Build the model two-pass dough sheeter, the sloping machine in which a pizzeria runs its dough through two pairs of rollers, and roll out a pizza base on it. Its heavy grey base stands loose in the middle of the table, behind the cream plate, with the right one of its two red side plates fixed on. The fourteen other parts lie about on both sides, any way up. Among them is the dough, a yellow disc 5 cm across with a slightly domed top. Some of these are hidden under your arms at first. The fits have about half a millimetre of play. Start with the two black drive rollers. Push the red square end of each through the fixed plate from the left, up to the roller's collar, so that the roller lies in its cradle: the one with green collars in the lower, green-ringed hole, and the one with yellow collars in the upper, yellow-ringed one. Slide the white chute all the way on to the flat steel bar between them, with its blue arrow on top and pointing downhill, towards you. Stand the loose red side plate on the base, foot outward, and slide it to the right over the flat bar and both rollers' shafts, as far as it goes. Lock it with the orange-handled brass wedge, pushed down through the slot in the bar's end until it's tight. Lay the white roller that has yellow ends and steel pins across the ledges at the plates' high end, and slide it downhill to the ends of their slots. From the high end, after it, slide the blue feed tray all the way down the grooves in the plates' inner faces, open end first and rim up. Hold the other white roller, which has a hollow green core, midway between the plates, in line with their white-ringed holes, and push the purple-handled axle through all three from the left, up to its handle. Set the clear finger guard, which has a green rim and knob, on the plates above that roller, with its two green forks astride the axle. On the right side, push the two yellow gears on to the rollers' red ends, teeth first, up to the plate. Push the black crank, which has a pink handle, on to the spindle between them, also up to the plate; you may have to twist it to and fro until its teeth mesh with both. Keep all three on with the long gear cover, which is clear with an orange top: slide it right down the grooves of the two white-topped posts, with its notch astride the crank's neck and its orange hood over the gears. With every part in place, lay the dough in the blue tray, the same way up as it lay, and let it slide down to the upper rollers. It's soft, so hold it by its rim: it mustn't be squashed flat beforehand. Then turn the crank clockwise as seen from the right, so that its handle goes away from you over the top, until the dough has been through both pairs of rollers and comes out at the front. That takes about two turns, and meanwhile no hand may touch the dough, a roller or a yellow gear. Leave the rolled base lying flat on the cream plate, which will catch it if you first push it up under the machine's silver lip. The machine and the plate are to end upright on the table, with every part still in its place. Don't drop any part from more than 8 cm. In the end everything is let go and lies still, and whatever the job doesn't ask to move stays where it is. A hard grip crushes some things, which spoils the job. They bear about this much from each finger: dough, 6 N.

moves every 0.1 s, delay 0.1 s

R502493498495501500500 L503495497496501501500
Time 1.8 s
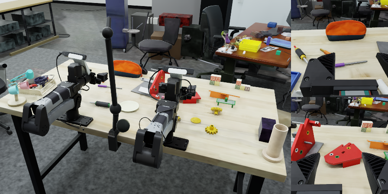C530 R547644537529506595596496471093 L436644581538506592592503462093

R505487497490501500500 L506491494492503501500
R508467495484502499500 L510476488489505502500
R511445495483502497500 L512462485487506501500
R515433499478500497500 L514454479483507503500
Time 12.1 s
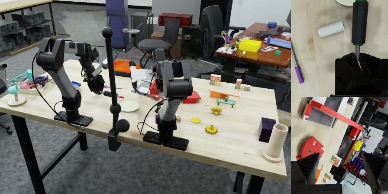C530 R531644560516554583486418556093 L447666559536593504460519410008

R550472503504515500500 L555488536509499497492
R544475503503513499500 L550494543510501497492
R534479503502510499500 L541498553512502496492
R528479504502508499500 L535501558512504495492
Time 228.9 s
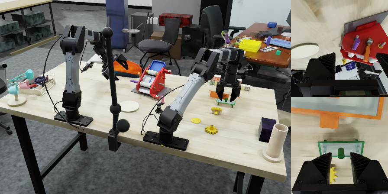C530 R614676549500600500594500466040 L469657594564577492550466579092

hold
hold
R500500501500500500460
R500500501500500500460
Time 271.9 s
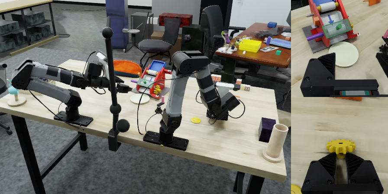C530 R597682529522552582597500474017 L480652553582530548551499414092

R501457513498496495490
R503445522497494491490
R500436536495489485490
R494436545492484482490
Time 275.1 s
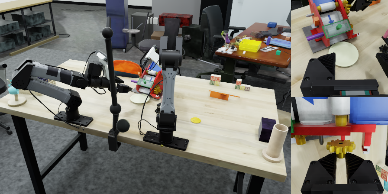C530 R539663586506584554545449574018 L480652553582530548551499414092

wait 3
R500499502
R499498503501500500490
R497497504502499500490
R496497505
R495498503
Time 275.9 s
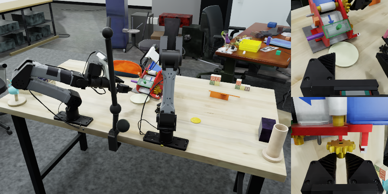C530 R539662587507583555545448573018 L480652553582530548551499414092

R495499502
R495499503
R496498503501500500490
R494498504502500500490
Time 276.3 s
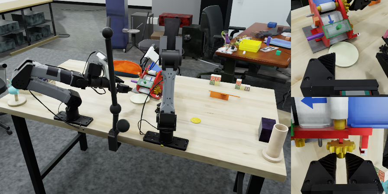C530 R538662588506583555544448573018 L480652553582530548551499414092

R493498505
R493499504
R490498505502499501490
R487498506503499501490
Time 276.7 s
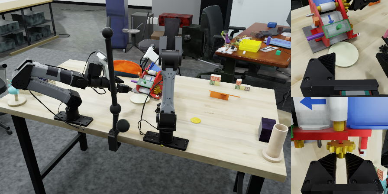C530 R538662588509583556543446572018 L480652553582530548551499414092

R487498506503499502490
R486497507503499503490
R486497506503499503490
R487497506503498503490
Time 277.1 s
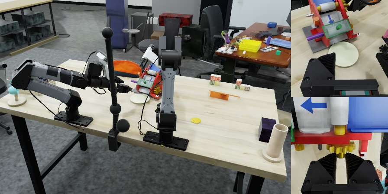C530 R536662589510582557543445571018 L480652553582530548551499414092

R485497506503498503490
R484496507503497503490
R484497506503498503490
R483496507503497503490
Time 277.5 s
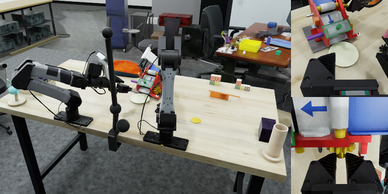C530 R535662589511581558543444571018 L480652553582530548551499414092

R481496507503497503490
R482496507503497504490
R482496507503496504490
R482496506503496505490
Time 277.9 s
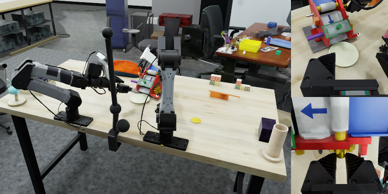C530 R535662590512580559543443570018 L480652553582530548551499414092

R483496506503496504490
R483496506502496504490
R485496505502496504490
R485496505502496504490
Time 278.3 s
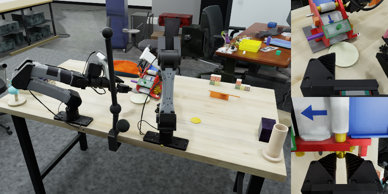C530 R534662590512580559543442569018 L480652553582530548551499414092

R500500500500500500490
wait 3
R501502501500499501490
R503503502500498503490
R503505502499498503490
R502506503499497504490
R502506504499497504490
R502505505499496504490
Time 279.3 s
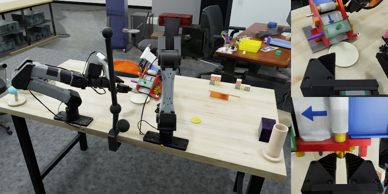C530 R534662590508580560544443570018 L480652553582530548551499414092

R501505504498497503490
R498505504498497502490
R496504505498498501490
R494504505497497502490
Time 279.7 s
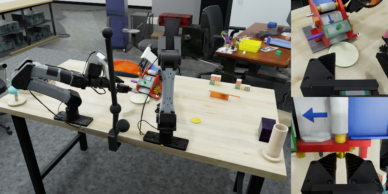C530 R533662591506580560544444570018 L480652553582530548551499414092

R493504505497498502490
R492504506497498502490
R491504507497498502490
R489504508497498503490
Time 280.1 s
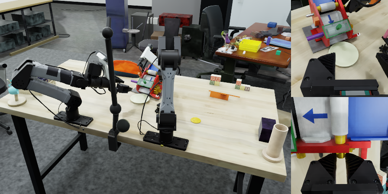C530 R533662591507581559544445571018 L480652553582530548551499414092

R489504508498498503490
R489504507498497504490
R500500500500500500490
hold
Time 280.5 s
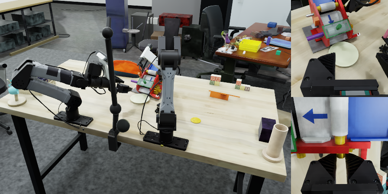C530 R533662591507581558544445572018 L480652553582530548551499414092

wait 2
R498497503501499501490 L493500503500504501500
R498492505502499501490 L486500506499507502500
R498493505502499501514 L483500506500510501500
R498493505502499501512 L488498500501514499500
R498493505502499501510 L497496493501514498500
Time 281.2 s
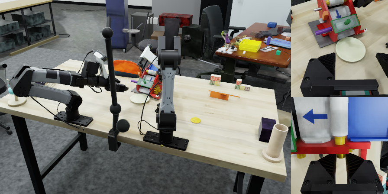C530 R532662591506582558544446572028 L473654558581533548551498414092

R501493506 L503499487501512499500
R502488497501500499500 L505499487501510500500
R503484487499500498500 L502500493501505500500
R500476479498506501500 L500501496501503500500
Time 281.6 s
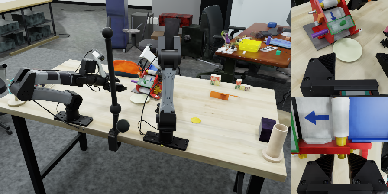C530 R532661590506581558544446572029 L474653556586532540543497410092

R500472473497513504500 L499500498
R502482468495525507500
R507495463492535509500 L499503499
R510508457490544508500 L499502500
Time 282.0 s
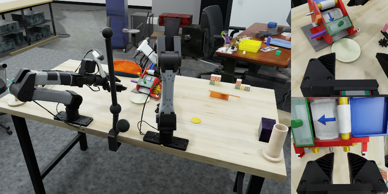C530 R524653581502584554556454569029 L474653555587531539542498409092

R514514454490550506500 L499502500
R516513452494553502515
R518513450497556500515
R520515448501556497508
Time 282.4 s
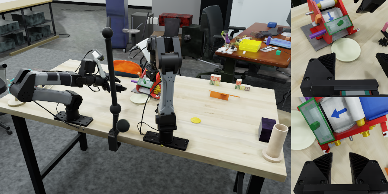C530 R518654568512589544584467543043 L474653555587532539542498409092

R521514449505557495500
R522512449511556493500
R523509451516555492500
R524506452522553492500
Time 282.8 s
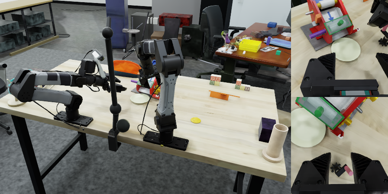C530 R513657553527588540595470501044 L474653555587532539542498409092

R524504454528551492500
R525502457532546492500
R526499460536543492500
R526496467537537494500
